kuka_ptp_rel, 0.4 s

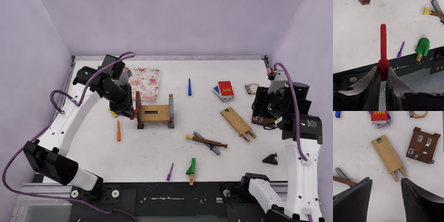R joints -7 53 72 -56 -7 -5, 245 -318 291, 80 1 -60, 1 -100 0, 42. L joints -23 84 93 -78 12 -27, 240 150 245, 25 -33 -91, -1 -94 34, 13. Camera -189 24 952, 53 -1 -85, 0 -100 0

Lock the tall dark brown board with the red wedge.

R: GRIP(42.3)
L: PTP_REL {A1 9.35, A2 5.43, A3 4.86, A4 -2.59, A5 4.73, A6 -1.52}
L: GRIP(0.0)
